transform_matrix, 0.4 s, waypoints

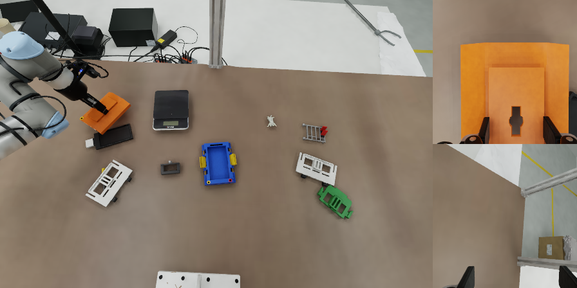R 687 -882 286, 41 -59 -70, 9 -73 67, 88. L 671 437 73, 7 -13 -99, -50 -86 8, 58. Camera 255 -28 725, 40 -1 -92, 4 -100 3
right matrix: 0.906 0.092 0.413 0.687 0.342 -0.734 -0.586 -0.882 0.250 0.673 -0.697 0.286; gripper: 0.088
left matrix: 0.863 -0.500 0.073 0.671 -0.489 -0.863 -0.130 0.437 0.128 0.077 -0.989 0.073; gripper: 0.058

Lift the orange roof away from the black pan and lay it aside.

left matrix: 0.800 -0.584 0.139 0.593 -0.568 -0.811 -0.137 0.313 0.193 0.031 -0.981 0.098; gripper: 0.018
